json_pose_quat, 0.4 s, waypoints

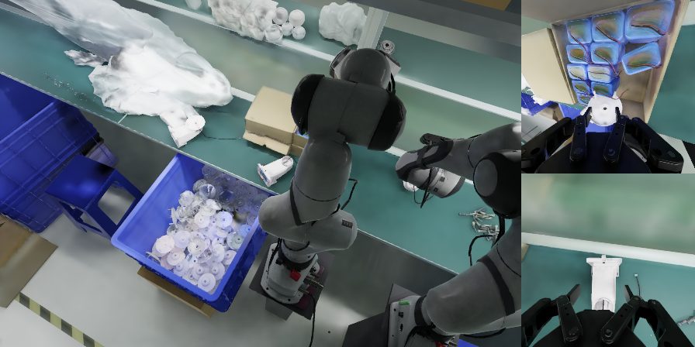R 522 -75 488, 39 6 -92, 14 -99 0, 88. L 454 304 585, -28 34 -90, -2 -94 -35, 52. Camera -329 188 1528, 46 23 -86, 45 -89 0
{"right": {"position": [0.522, -0.075, 0.488], "rotation": [0.015, -0.978, -0.066, -0.199], "gripper": 0.088}, "left": {"position": [0.454, 0.304, 0.585], "rotation": [0.178, -0.974, -0.015, 0.139], "gripper": 0.052}}

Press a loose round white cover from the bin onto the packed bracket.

{"right": {"rotation": [0.014, -0.978, -0.066, -0.199]}, "left": {"position": [0.454, 0.319, 0.641], "rotation": [0.189, -0.974, -0.066, 0.104], "gripper": 0.012}}
